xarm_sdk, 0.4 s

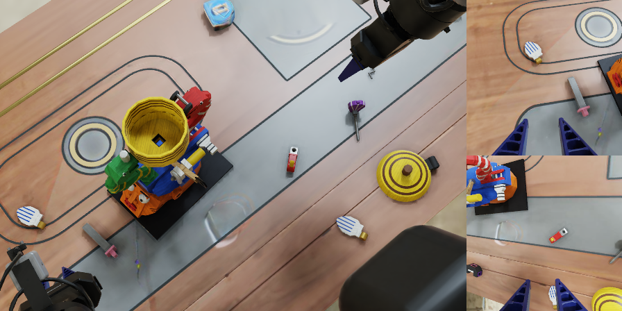R 397 -257 274, 25 43 -87, 6 -90 -43, 24. L 445 294 189, 69 -11 -71, -14 -99 2, 30. Camera 142 183 1201, 26 -21 -94, -63 -78 0
right.set_servo_cartesian([396.5, -257.2, 274.1, -153.6, -14.9, -3.3])
right.set_gripper_position(195)
left.set_servo_cartesian([445.3, 293.8, 189.5, 178.3, -44.7, -6.9])
left.set_gripper_position(246)

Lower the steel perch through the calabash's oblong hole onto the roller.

right.set_gripper_position(185)
left.set_servo_cartesian([456.0, 259.7, 154.6, 178.0, -35.1, -2.5])
left.set_gripper_position(237)
